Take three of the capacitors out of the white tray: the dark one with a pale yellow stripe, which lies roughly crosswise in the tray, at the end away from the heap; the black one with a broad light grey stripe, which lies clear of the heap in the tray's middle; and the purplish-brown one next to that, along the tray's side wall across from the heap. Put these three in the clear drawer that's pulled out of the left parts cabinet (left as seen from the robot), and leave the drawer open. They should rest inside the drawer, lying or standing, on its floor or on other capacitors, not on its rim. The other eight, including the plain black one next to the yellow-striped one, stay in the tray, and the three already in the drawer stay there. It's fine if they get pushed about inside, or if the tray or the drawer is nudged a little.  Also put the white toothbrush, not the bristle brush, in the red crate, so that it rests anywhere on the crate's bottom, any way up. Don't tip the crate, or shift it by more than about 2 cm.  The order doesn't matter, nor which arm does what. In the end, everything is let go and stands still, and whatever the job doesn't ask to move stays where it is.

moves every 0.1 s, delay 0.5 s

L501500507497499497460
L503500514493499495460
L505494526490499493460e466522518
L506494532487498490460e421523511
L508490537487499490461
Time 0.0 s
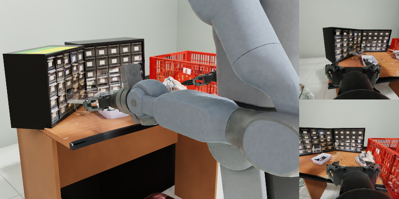C516 R538573574425531558561501579103e658550466 L459571501446526580583499556104e557553373

L508492536486500492474
L507504532481499489489e334469551
L506509532476498488500e361469578
L502511531474498488500e391470594
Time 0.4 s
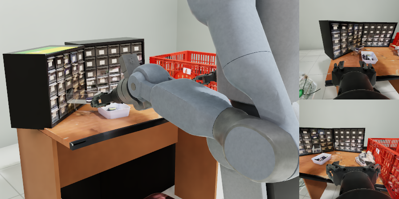C516 R538573574425531558561501579103e658550466 L461574508448543573581497559056e546557378

L500510532473498488500e419473600
L498507534475498489500e414442595
L500505537479498490500e418417586
L491506531481496492500e442418573
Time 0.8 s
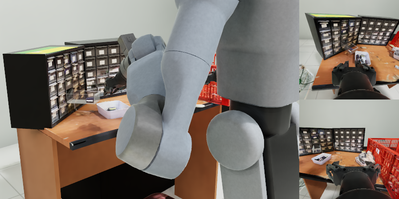C516 R538573574425531558561501579103e658550466 L464570520454556569580492560024e503557383

L488507526485496494500
L493507517491497496500
L496508513493498496500e495477527
L499509512492498495500e496476527
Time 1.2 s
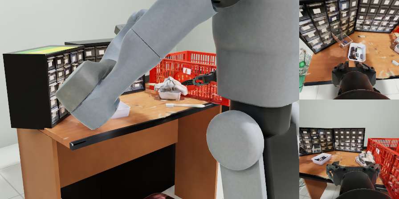C516 R538573574425531558561501579103e658550466 L470576535469584545578495563024e468543417

L497505514493498496500
L497505511494498497500
L498505507496499498500e498481516
L499505506497499498500e496476513
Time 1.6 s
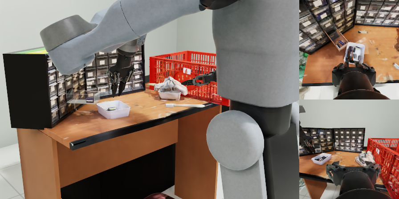C516 R538573574425531558561501579103e658550466 L469579544477593527575499566024e455523439

L496503506497499498500
L499503506496499498500
L500504506496499498500e500482515
L500503505497499498500e498477512
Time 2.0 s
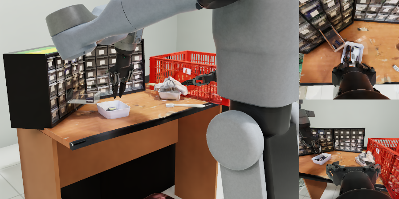C516 R538573574425531558561501579103e658550466 L470582549483597518574500567023e455516449

L495500503
L497500501
hold
hold
